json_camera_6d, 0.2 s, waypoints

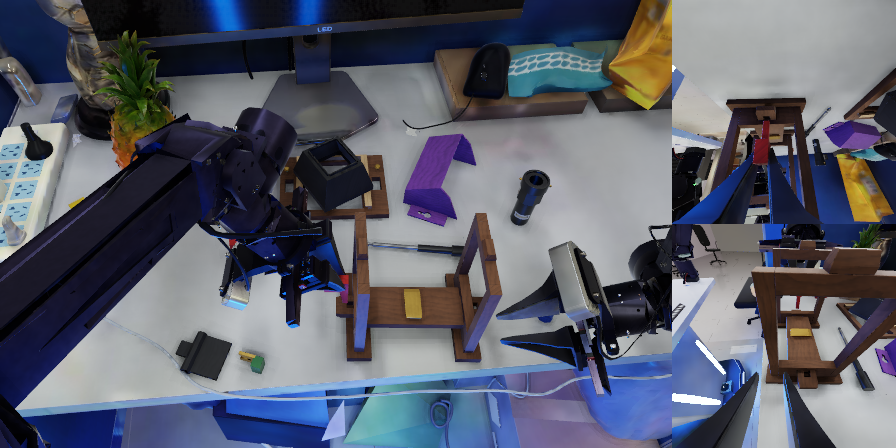R 197 118 591, -92 22 31, 1 -80 60, 27. L 2 66 604, 56 51 66, 2 -80 60, 12. Camera 607, 0 -61 -80
{"right": {"position": [0.197, 0.118, 0.591], "rotation": [-0.383, -0.558, -0.736, 0.010, -0.799, 0.601], "gripper": 0.027}, "left": {"position": [0.002, 0.066, 0.604], "rotation": [-0.829, 0.325, 0.454, 0.017, -0.798, 0.602], "gripper": 0.012}}

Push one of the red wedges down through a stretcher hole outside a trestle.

{"right": {"position": [0.197, 0.118, 0.591], "rotation": [-0.383, -0.558, -0.736, 0.012, -0.800, 0.600], "gripper": 0.027}, "left": {"position": [0.006, 0.069, 0.608], "rotation": [-0.838, 0.320, 0.442, 0.016, -0.795, 0.606], "gripper": 0.000}}
